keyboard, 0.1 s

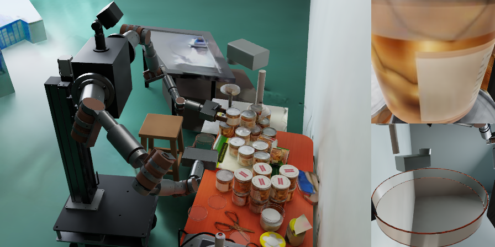R 81 1049 1360, 19 7 98, -98 -2 19, 70. L 234 1210 1845, 94 17 -30, -30 0 -95, 72. Camera 1330, 0 56 83, 100 0 0

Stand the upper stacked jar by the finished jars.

R> x1 L> a1 r5 x13
